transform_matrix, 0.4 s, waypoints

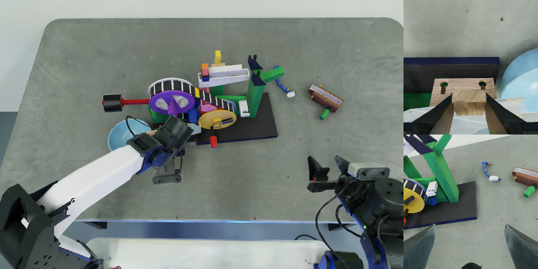R 241 -267 201, 86 24 -44, 12 -95 -28, 69. L 329 121 88, 50 6 -87, -12 99 0, 30. Camera -2 7 851, 43 2 -90, 2 -100 -1
right matrix: 0.488 0.122 0.865 0.241 -0.190 -0.952 0.241 -0.267 0.852 -0.282 -0.441 0.201; gripper: 0.069
left matrix: -0.860 -0.118 0.496 0.329 -0.104 0.993 0.056 0.121 -0.499 -0.004 -0.867 0.088; gripper: 0.030

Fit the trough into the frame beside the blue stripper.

right matrix: 0.487 0.121 0.865 0.241 -0.190 -0.952 0.241 -0.267 0.852 -0.281 -0.441 0.201; gripper: 0.070
left matrix: -0.859 -0.120 0.497 0.331 -0.106 0.993 0.055 0.122 -0.500 -0.006 -0.866 0.091; gripper: 0.000
